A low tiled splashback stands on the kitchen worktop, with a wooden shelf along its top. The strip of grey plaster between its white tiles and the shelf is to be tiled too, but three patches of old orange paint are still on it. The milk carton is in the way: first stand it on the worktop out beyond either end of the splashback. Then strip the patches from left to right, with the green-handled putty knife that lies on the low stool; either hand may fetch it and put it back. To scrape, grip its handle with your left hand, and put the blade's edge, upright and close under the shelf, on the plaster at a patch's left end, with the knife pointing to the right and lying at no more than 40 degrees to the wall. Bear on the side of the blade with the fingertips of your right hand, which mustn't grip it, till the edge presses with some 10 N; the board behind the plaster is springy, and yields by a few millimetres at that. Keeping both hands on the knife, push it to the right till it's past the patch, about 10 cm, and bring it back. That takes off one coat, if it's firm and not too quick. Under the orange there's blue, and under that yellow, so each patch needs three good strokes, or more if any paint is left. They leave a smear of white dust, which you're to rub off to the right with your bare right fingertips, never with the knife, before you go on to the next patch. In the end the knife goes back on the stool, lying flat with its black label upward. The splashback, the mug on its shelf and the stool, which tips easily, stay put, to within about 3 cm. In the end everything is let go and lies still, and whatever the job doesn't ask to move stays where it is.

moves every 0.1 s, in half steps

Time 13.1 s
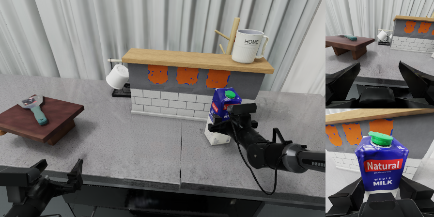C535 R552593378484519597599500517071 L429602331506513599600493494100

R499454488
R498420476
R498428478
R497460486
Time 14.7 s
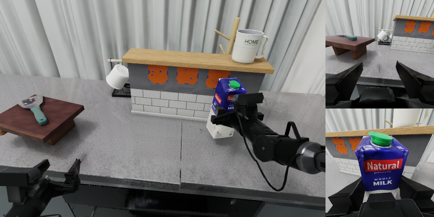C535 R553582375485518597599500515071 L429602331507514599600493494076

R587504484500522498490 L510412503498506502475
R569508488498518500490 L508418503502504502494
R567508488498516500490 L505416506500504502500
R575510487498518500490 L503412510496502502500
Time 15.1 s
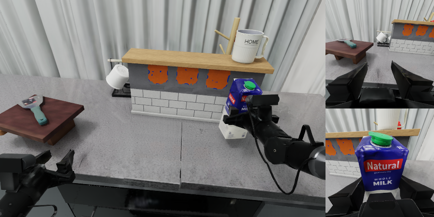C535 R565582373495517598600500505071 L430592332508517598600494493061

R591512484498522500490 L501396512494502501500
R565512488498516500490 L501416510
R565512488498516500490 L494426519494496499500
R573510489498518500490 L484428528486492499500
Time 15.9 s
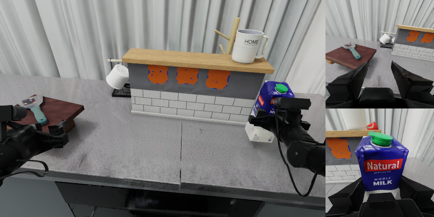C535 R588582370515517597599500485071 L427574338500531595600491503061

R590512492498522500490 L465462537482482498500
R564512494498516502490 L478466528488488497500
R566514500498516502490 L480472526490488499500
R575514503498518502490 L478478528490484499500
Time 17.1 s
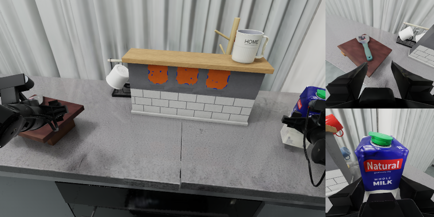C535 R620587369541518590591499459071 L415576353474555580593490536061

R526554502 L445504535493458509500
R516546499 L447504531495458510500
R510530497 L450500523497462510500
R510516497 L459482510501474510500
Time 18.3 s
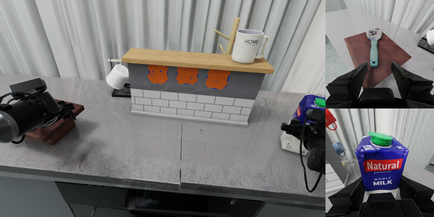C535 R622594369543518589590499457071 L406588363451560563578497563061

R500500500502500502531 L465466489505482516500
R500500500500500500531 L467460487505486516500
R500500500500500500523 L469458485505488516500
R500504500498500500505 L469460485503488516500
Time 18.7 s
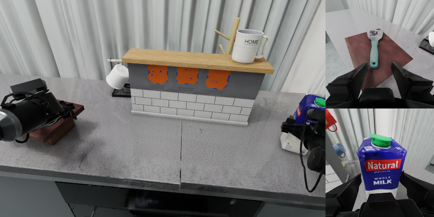C535 R622593369543517589590500456099 L406589364450560563576497564061

L469460485503488516500
L470460483503488516500
L474464484503490512500
L479474486503492508500
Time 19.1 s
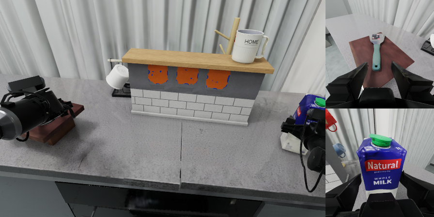C535 R622593369543517589590500456099 L403585364445557562575500566061

L487482487500494504500
L491490493
L496496496
hold
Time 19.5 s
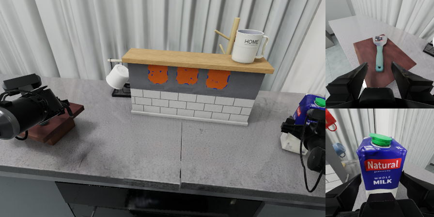C535 R622594369543518589590500457099 L402584362443556561573501568061

hold
hold
hold
R488492475 L483518516502500502500
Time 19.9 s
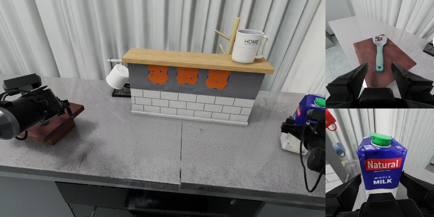C535 R622594368543518589590500457099 L402583362443555561573501568061

R475486450 L467534531
R468480435 L465542537504500502500
R470474438 L475546536
R475478448 L484540528
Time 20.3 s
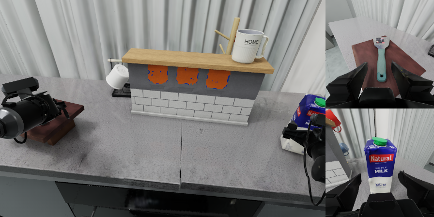C535 R618591359543519589590500457099 L396588367442553562573501568061

R485486467 L493528517
R488490473 L497524510
R488492475 L499522506
R488494475 L498522504
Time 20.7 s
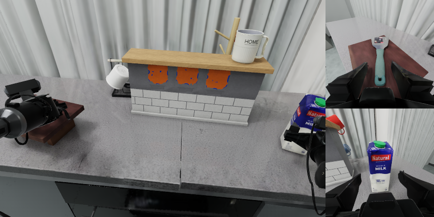C535 R615589354542518589590500457099 L396590369442552563574500568061

R490496479 L498522502
R492498483 L498520500
R492498483 L498520500
R492498483 L498520502
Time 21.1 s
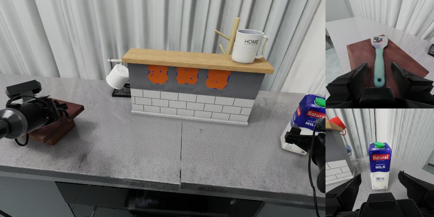C535 R614588351542518589590500457099 L396591370443552563574500567061

R492498483 L496520500
R495502488 L498518500
R497504494 L498516498
R500504498 L500514498
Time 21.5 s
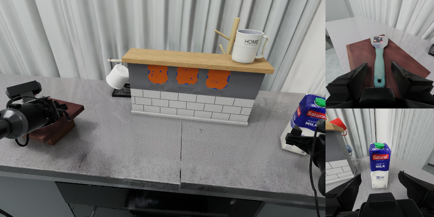C535 R613588350543517589590500457099 L395591370443552563574500567061

R500504500 L500514498
L500514498
L500512498
L500508498
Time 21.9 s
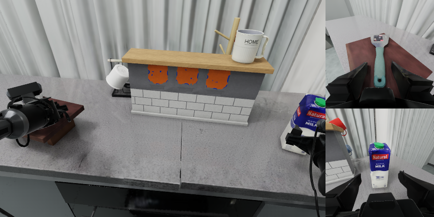C535 R613588350543518589590500456099 L395593370443553563574500567061

hold
hold
hold
hold
L500500500500500500460
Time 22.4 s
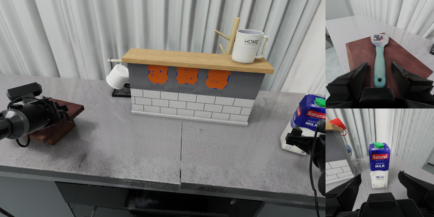C535 R613588350543518589590500456099 L395593370443553562574500567053

L500500500500500500460
L500500500500500500460
L500500500500500500474
L500500500500500500475
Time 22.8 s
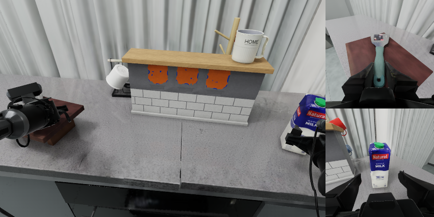C535 R613588350543518589590500457099 L395593370443553562574500567027

L500500500500500500475
L499470494
L499438490
L497410486
L496390482
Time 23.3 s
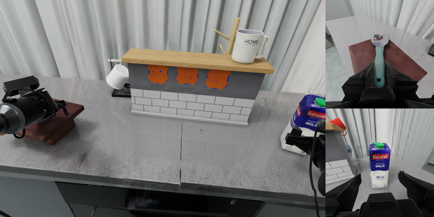C535 R613588350543518589590500457099 L395586369443555561573501568027

L497418486
L501450492
L504472500
L504476504506504501490
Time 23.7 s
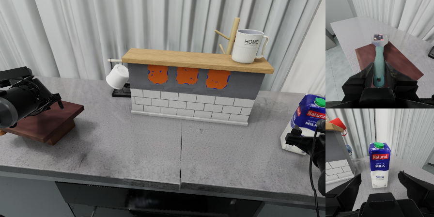C535 R613588350543518589590500457099 L394581366442556559572502569027

L504474504508504501490
L505474506508504501490
L505478506506504501490
L505486506
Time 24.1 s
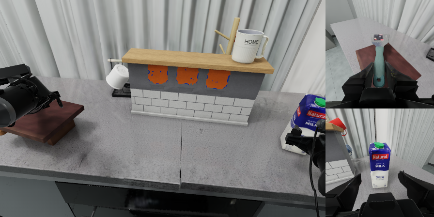C535 R613588350543518589590500457099 L394579367442555560572501569027

L502492504
L502496502
L502498502
hold
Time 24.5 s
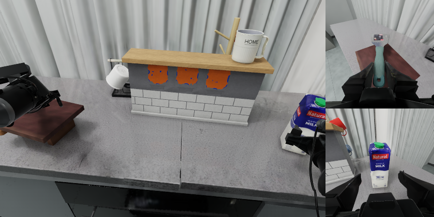C535 R613588350543518589590500457099 L394578367442554561573501569027

hold
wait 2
L508496503499514508490
L518492504497528516490
L527492506498538524490
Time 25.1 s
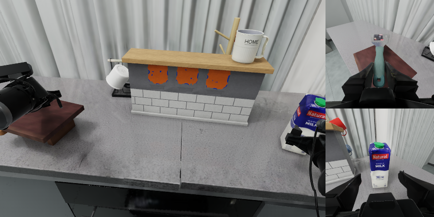C535 R613588350543518589590500457099 L396577367446551566579503562027

L529492505497542528490
L527492506497542530490
L529490507497542530490
R473496508503496510460 L527492508499538528490
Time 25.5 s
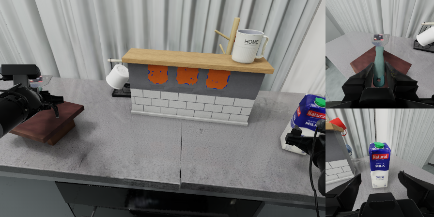C535 R613588350543518589590501457093 L400574368455544578589517542027

R443494517504492518460 L525494508500532526490
R422490523506492526460 L525496506500530524490
R445484515506496518460 L518500504499520514490
R445476517508496519460 L518500504501520514490
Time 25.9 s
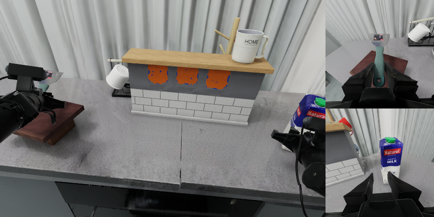C535 R602590353537522590591511460030 L403573369461539584591529529027

R438474520508494521463 L521500506501520516490
R420472525508490523479 L523498506502524518490
R443476517507492515500 L519500506501518512490
R441476517508492517500 L518498504501518514490
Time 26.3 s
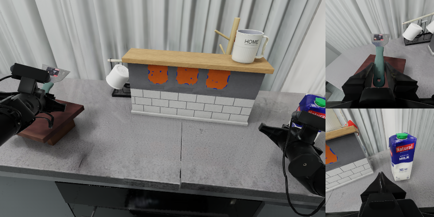C535 R592588356531524592590524463000 L405572369467534588590538519027

R432474522508492519500 L520500504501518514490
R416472528510490523500 L525498506504522518490
R442478521507492515500 L519500506503516512490
R440484521505492516500 L521500506503516512490
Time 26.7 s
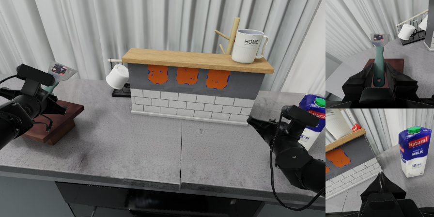C535 R582585359526524594587536467000 L408571370473529592587549510027

R428484525506490518500 L520502504503518512490
R410482530506486524500 L522500504503520514490
R434484522503488516500 L516502503503514508490
R432484522505488516500 L514502505503512508490
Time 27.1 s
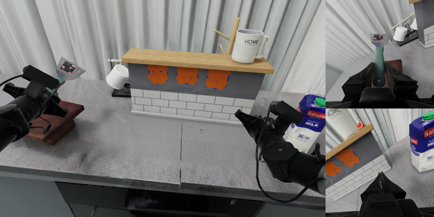C535 R571584362521525595583546470000 L412569370481525595581558501027

R422482525506486518500 L512504505503512510490
R406480531508484523500 L514502503499514512490
R428482523506486518500 L508504503505508508490
R455484514505488510500 L500506502
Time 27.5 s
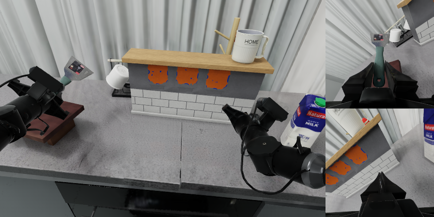C535 R561584366516525596579556473000 L415569371488523597574567493027

R449482517505488512500 L500506502508502501490
R424478523508484517500 L506504503509504505490
R402474529510482523500 L517500507509510511490
R424478521508484517500 L515496507508510503490
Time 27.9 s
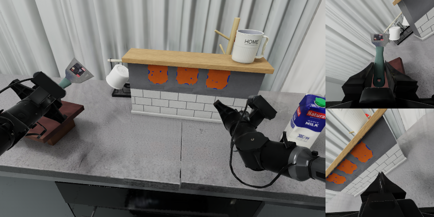C535 R552583369511524596573563476000 L414570370488521597565575492027

R426476521508484517500 L523494508510514503490
R418474523510484521500 L529492509512518503490
R404472527510482525500 L531490511513522509490
R423474519510484519500 L525492512510516503490
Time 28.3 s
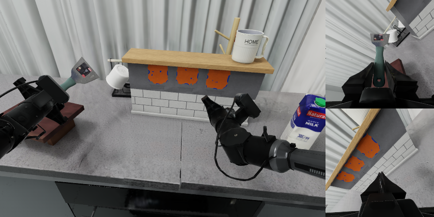C535 R541583373505523597566572479000 L417569371495517598557582489027

R423470517510484517500 L525494512508516503490
R417466519510484521500 L525498514509518505490
R402464525512482525500 L528500516509520509490
R423466517510482519500 L521502514508516501490
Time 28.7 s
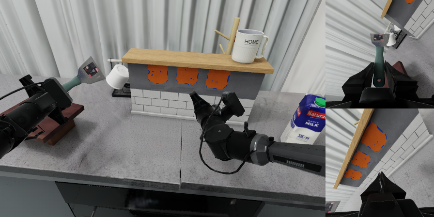C535 R530583376500522598557580482000 L420568372502513599545588487027

R425466515512482519500 L522502516508516501490
R417460517512482519500 L522502516510516503490
R399456521514480525500 L526502518511520507490
R421456513514482517500 L519500514508514499490
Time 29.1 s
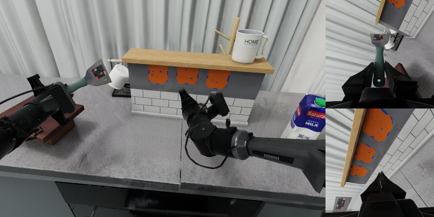C535 R519583380494520598548587485000 L424569373511511599533593486027

R423454513514482519500 L518500516510514497490
R419450515514482521500 L518500516512516499490
R403446519516480525500 L522500518514518503490
R424448509514482519500 L515498515512512497490
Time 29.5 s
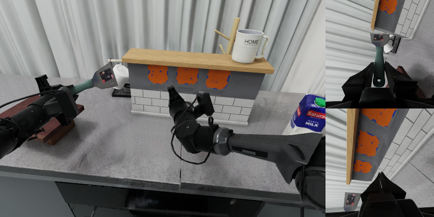C535 R509583384489517598537592489000 L427571375520509598521597486027

R422446509516482519500 L516498517512512495490
R417442512516480521500 L516498519514516497490
R405436517518480526500 L520498522514518499490
R428438506516482519500 L512492517514512495490
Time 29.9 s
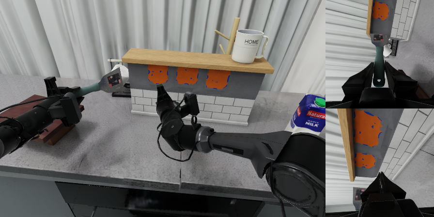C535 R497583388484513598527596492000 L431573376529509595510599488027

R426436507516482519500 L512490519515512493490
R418430507516480521500 L514488523518514494490
R411426512518480524500 L516488525520516494490
R426428503516480521500 L508484521517512492490
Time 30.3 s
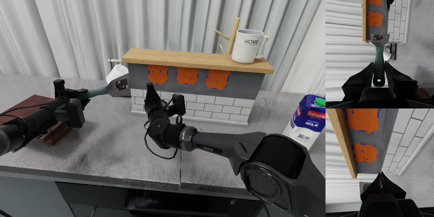C535 R487584392481508598516599495000 L435576378539508592501600491027

R434426498516482517500 L506480520517510488490
R442424497515482515500 L502478520517508486490
R444420497515482515500 L502478520517506484490
R451420494515482515500 L500476520517504484490
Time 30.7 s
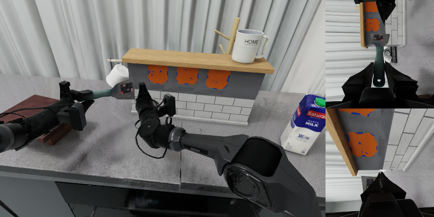C535 R479584394478505597509600497000 L438579380546507588496600494027

R457420490515482513500 L498474518516502482490
R461418487515484511500 L493472517514500481490
R463416487515484509500 L493470515514498481490
R465414487515484509500 L491468515512498481490
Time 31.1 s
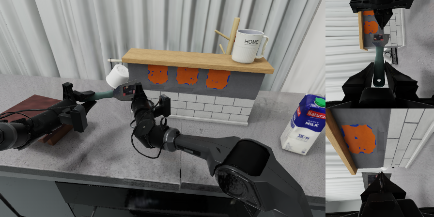C535 R475585395477503597504600498000 L439580382550506587493600497027

R467414487515484509500 L491468515512498481490
R469414487515484509500 L493468515512498479490
R474414484513484507500 L491468511512498479490
R478414482512486505500 L489466509512496479490
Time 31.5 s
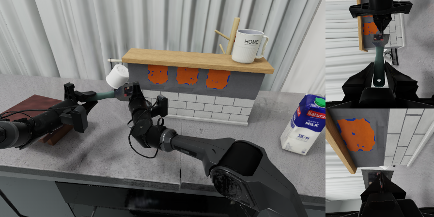C535 R473585396476502597502600498000 L440581382552506585492600498027

R482412482512486505500 L489464509512494477490
R484412481514486503500 L487462509510494477490
R484414481514486503500 L485464509510492477490
R486414481514486503500 L485466509508492477490
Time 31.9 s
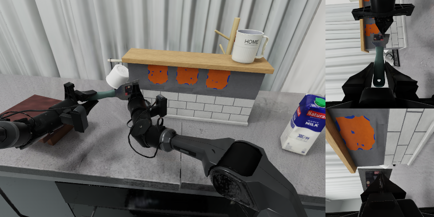C535 R472584396474502597502600498000 L440579382553502585494600501027

R490416483514488503500 L483472510506492481490
R497428486510492503500 L485480509505492486490
R499456492506496503500 L489486507503494490490
R502484498 L492492505501496494490
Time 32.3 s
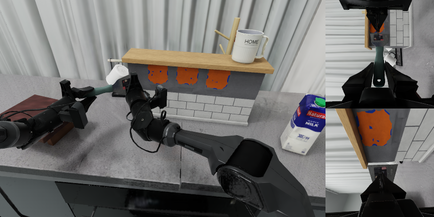C535 R470574394470496595500600504000 L438576383550497587501600503027

L496496500
R500508502
R502508502
R502506502
R502508502
R502506502
R502506502
R502506502
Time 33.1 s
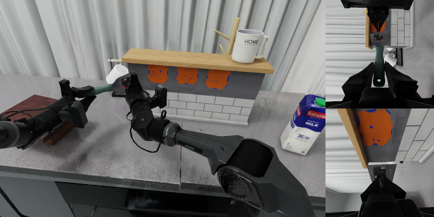C535 R470574394469496595500600504000 L438576384550496587502600503027

R502504502
hold
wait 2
L510502527498502500490
L521504552494504501490
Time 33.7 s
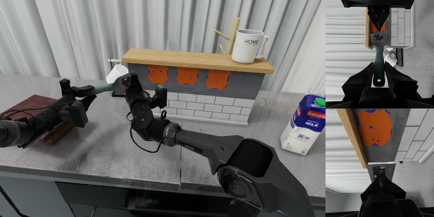C535 R470574394470496595500600504000 L439576385551496586502600503027

R507496530498498502500 L524508566494502503490
R511492557496494504500 L522512566
R511492553498494504500 L512510545
R509496555 L507492530
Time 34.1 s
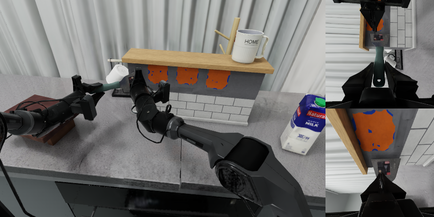C535 R473573401468497595498600503000 L442579394552500585502600499027

R503498556 L506474522
R499504556 L507468515
R503510552 L507472511
R506502540 L507476505
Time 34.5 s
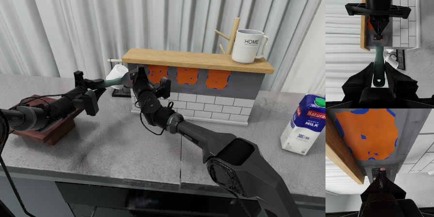C535 R473574410468496595498600503000 L443576397551499586501600500027

R502490526 L506476503502500500490
R510490519 L514474499
R517492515 L522472496502506500490
R535494513500504502500 L544470494504510500490
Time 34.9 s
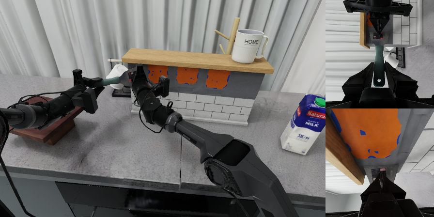C535 R472574411467497594498600503000 L442576398549501587501600499027

R553494511500506502500 L564470494504514500490
R569494510498510502500 L580470493506518499490
R577494509500512502500 L588472492506520499490
R581494509500514502500 L590474492506522499490
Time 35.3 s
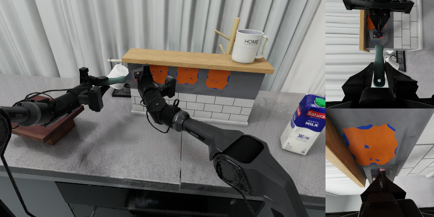C535 R479574410468498595499600502000 L448575400552502585500600498027

R581494509500516502500 L591474490506522499490
R581494509500516502500 L591476490506520499490
R583494507502518504500 L591476488506520497490
R583494507502518504500 L591476488508520497490
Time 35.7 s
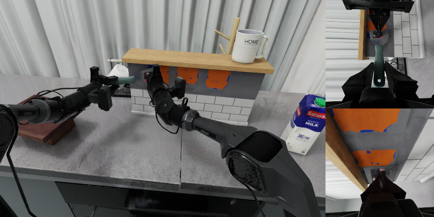C535 R488574409473499596499600501000 L456575401557502582500600497027

R581494507502516504500 L589476488508520499490
R579492507502516504500 L587476488508520499490
R577492507502516504500 L585476486508520501490
R567492506504516502500 L573478485508518501490
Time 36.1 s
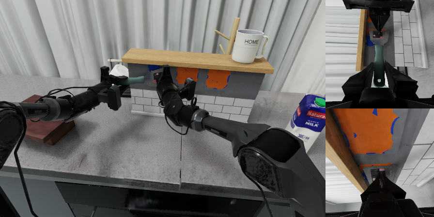C535 R497574408478499598498600500000 L465575402561502579501600497027

R557492505504514502500 L565482482508514501490
R534502497504510502500 L538496478508510501490
R517512488504508504500 L520508474508508501490
R483512493504502504500 L486506473506502501490
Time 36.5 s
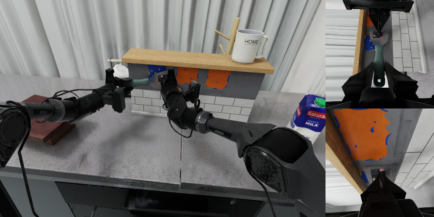C535 R501576407480500598499600500000 L468578401563502578501600497027

R456502498504496504500 L458496476506496501490
R432494504506492501500 L438486477508492501490
R418494507504490502500 L428476478510490501490
R412500508502488500500 L428472480510488503490
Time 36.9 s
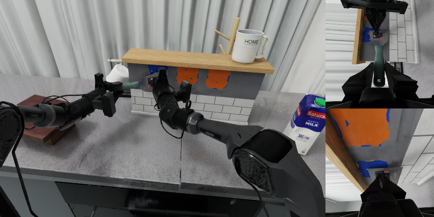C535 R491576408476497597498600502000 L457580399559501581502600497027

R412502508500488500500 L432472480508488503490
R440502503500492500500 L456474482508494503490
R446498501500492500500 L464474483506496503490
R450494502500492502500 L467474485506496501490
